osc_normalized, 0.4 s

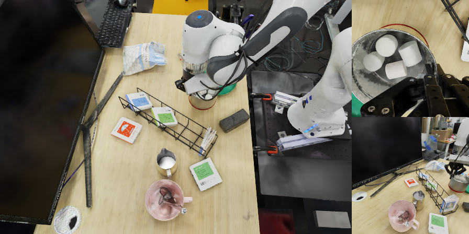R 474 -31 116, 0 0 -100, 93 38 0, 8. Camera 497 466 854, 3 -46 -89, -100 -8 0

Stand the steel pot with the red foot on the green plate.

[-0.149, -0.340, 0.020, 0.000, 0.000, 0.000, 0.99]
